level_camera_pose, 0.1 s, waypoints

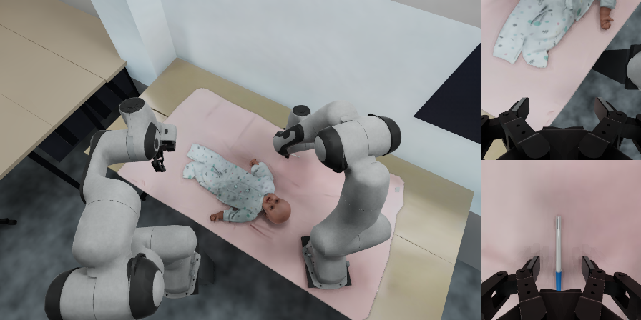R 225 1206 666, -1 100 0, -41 -1 -91, 55. L -312 932 482, 1 100 -1, 6 -1 -100, 85. Camera 1244, -2 89 46, 100 2 0
R556802417499600500459499409055 L422733370501600499506499400085

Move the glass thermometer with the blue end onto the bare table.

R557805417500600500460500408035
